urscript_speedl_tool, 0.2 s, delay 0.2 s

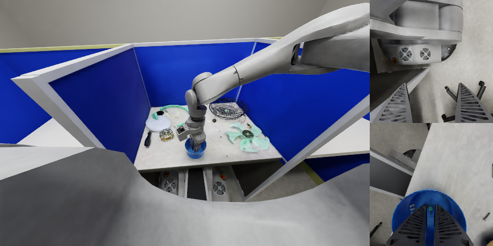R 40 525 359, 0 100 0, -43 -1 90, 19. L -246 634 77, 1 99 16, -6 16 -99, 119. Base. Head 4 42. Camera 556, -2 66 75, 100 3 0

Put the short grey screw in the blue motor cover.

speedl(in_tool([0.000, -0.011, -0.042, 0.02, -0.02, 0.00]), a=5) # right
rq_move(216) # right
speedl(in_tool([0.000, 0.000, 0.000, 0.00, 0.00, 0.00]), a=5) # left
rq_move(3) # left
set_base([0.000, 0.000, 0.00])
set_head([0.00, 0.00])
